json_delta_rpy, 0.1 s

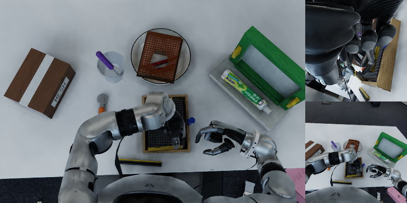R 168 -131 88, -59 80 -8, -79 -59 -16, 27, tips 6 -73 136, 5 -113 136, 13 -74 87, 27 -78 83, 40 -81 75. L 171 -72 54, -92 -23 -31, 37 -28 -89, 13, tips -2 81 131, -5 108 130, 5 79 82, 19 82 79, 34 82 75. Camera 61 -6 947, 25 1 -97, 4 -100 0

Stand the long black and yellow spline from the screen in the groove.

{"right": {"grip": 0.36}, "left": {"position": {"x": 0.0, "y": 0.2, "z": 0.7}, "rotation": {"roll": 0.2, "pitch": 0.1, "yaw": 0.0}, "grip": 0.29, "thumb": {"thumb_x": -0.7, "thumb_y": -1.9, "thumb_z": 0.9}, "index": {"index_x": -0.5, "index_y": 2.9, "index_z": 1.0}}}
